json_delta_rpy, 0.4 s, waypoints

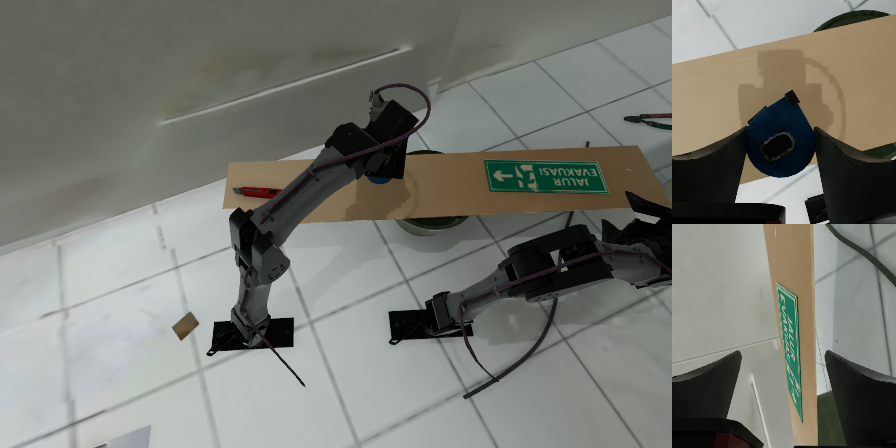R 195 -669 221, 87 -38 -33, -31 11 -95, 86. L 322 -112 266, 62 -24 -75, -25 -96 10, 64. Camera -173 11 945, 46 -1 -89, -6 -100 -2

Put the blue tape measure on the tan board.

{"right": {"position": {"x": 0.0, "y": 0.1, "z": -0.2}, "rotation": {"roll": 0.1, "pitch": 0.0, "yaw": 0.1}, "grip": 1.00}, "left": {"position": {"x": 5.1, "y": -88.8, "z": -19.9}, "rotation": {"roll": 3.0, "pitch": -10.0, "yaw": -2.5}, "grip": 0.26}}
